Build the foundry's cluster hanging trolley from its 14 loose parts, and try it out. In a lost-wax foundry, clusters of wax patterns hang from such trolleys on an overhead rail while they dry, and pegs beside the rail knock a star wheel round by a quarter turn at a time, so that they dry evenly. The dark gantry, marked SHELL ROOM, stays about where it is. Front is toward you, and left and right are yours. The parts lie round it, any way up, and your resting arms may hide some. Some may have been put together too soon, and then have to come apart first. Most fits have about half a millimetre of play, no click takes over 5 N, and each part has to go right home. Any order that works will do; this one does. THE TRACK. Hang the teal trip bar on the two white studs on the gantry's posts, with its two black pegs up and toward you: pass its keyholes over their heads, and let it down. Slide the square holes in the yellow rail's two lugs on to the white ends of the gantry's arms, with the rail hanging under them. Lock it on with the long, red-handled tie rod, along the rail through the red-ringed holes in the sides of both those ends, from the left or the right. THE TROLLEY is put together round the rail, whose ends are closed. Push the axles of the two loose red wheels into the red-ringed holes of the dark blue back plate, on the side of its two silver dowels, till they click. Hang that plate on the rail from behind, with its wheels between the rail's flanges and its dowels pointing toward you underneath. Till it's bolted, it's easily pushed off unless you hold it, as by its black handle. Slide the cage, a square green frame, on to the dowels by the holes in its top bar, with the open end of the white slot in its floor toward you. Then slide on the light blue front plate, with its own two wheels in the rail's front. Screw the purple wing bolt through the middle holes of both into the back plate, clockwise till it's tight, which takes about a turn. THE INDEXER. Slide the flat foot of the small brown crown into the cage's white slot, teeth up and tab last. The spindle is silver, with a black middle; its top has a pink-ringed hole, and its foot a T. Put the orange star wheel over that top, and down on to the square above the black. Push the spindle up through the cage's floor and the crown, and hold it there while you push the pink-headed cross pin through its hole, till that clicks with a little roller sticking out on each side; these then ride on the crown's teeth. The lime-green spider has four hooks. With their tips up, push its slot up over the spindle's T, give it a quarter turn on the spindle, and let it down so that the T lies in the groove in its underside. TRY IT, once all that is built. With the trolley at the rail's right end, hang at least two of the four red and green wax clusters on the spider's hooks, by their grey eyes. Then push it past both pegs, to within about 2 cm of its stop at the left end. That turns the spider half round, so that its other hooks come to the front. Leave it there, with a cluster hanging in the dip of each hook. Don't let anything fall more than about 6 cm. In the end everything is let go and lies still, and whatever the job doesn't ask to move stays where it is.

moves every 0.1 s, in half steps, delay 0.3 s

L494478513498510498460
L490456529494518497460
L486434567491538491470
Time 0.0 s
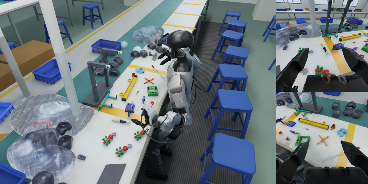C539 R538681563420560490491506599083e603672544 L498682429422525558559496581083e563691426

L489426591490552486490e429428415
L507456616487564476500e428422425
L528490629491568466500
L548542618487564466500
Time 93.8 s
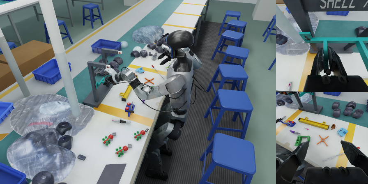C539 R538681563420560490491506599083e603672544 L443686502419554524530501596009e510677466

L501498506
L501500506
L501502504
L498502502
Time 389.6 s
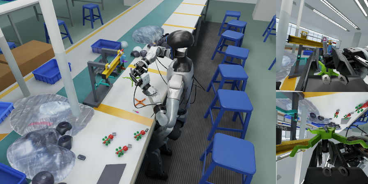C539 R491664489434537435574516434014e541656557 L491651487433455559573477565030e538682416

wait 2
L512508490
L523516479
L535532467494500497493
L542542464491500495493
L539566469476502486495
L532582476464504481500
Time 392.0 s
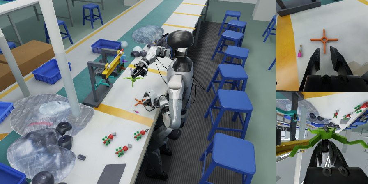C539 R491665489434537434574516435014e541656557 L511716489442556559571501570023e544684415

L508500501
L506500501
hold
hold
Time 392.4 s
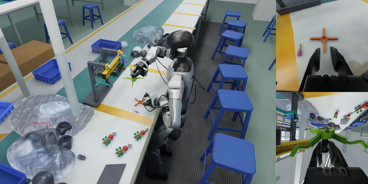C539 R491665489434537434574516435014e541656557 L512716489442557558571500570023e545684415

hold
hold
L496514499498500498500
L490528499
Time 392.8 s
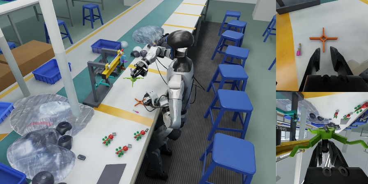C539 R491665489434537434574516435014e541656557 L513716489443557559571499570023e545684415

L483536506496500497500
L478534515
L479524519
L484522512
L491514507
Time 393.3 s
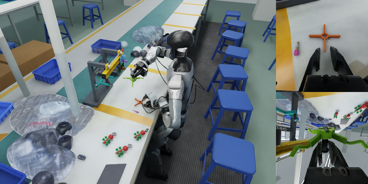C539 R491665489434537434574516435014e541656557 L510721490443558558571498571023e544685417

L495508503
L498504500498500500478
L498502500498502502478
L498502500498502502490
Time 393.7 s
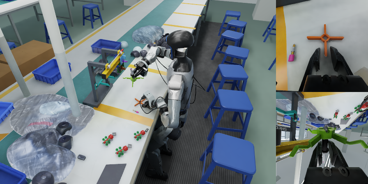C539 R491665489434537434574516435014e541656557 L509723492444559558571498571023e543687419

L498502500498502502495
L498502498498500500495
L498502498500500500495
hold
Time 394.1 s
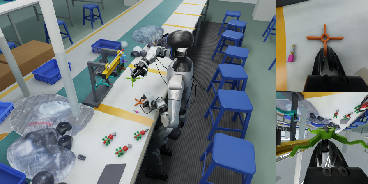C539 R491665489434537434574516435014e541656557 L509723492444559558571499570006e543687419

hold
hold
hold
L498486498
L498472500
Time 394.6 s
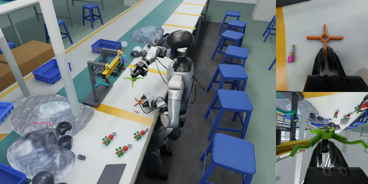C539 R491665489434537434574516435014e541656557 L509723492444559558571498570006e543687419

L492442487504506501495
L481418477510510499495
L463408450514518500495
L454404439520522499495
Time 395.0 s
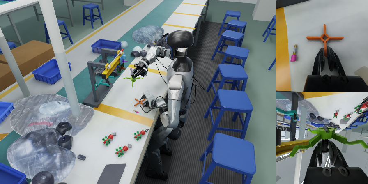C539 R491665489434537434574516435014e541656557 L508721491444560558572500570006e542685418

L442400429524524503495
L432388438529524506495
L422376440533526511495
L409358444536528517495e537454493
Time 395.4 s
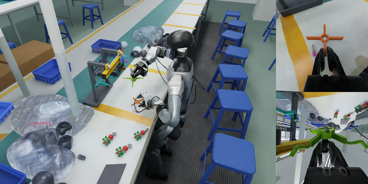C539 R491665489434537434574516435014e541656557 L504711478453561564579497561006e539667407

L407336460537526526495
L433342474525532524495
L461358488522530513495
L469368488523526509495
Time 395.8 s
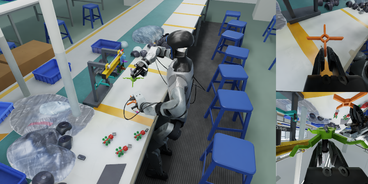C539 R491665489434537434574516435014e541656557 L496696466466552578587486547006e542647404

L469360488523530507495
L468348485525532508495
L472350498527532508495
L480358509529528508495
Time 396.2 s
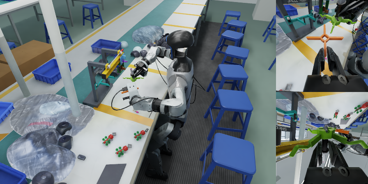C539 R491665489434537434574516435014e541656557 L490672464483539590596486524006e540644405

L496384542527526508495
L507404566525522508495
L513440566519516507495
L510464554517510509495
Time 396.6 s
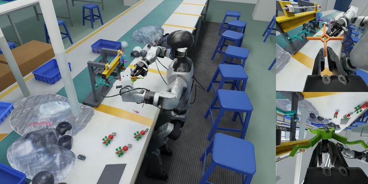C539 R491665489434537434574516435014e541656557 L488654465500531595599484505006e533639409

L504474531513504508495
L498476514511502508495
L495478503507498505495
L496478501507498507495
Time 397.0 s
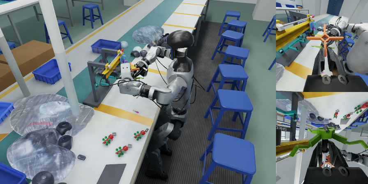C539 R491665489434537434574516435014e541656557 L490648475509524597599484494006e529635412

L494480501507498505495
L494478501507498505495
L494480501505498505495
L498486500503500505495
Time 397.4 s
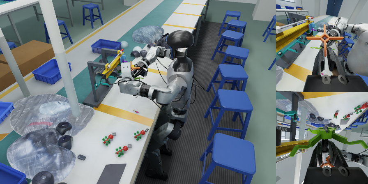C539 R491665489434537434574516435014e541656557 L490648476510523597599485494006e529635412

L498490500
L500496500
hold
hold
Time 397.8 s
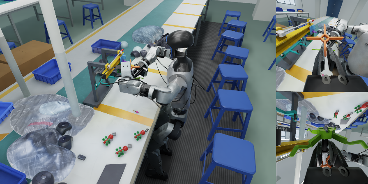C539 R491665489434537434574516435014e541656557 L490646476509521597599487494006e529635412

hold
L501502504500500502495
L503504507497500504495
L503508510495500505495
L501510510493500505495
L499510506493500505495
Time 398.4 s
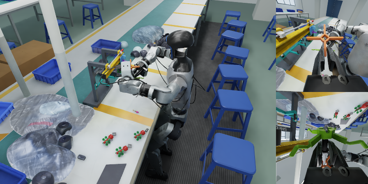C539 R491665489434537434574516435014e541656557 L490646476509521597599487493006e529635412

L500506502
L500504500
L500504500
L498504500
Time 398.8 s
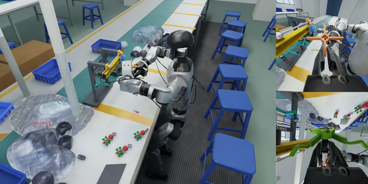C539 R491665489434537434574516435014e541656557 L491646478509523597599489493006e529635413

L498504498
hold
hold
hold
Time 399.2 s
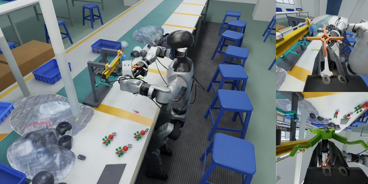C539 R491665489434537434574516435014e541656557 L491647478509524597599490493006e529635413

hold
L498502502500498498495
L497504504
L499508504
L503510507
L505512507
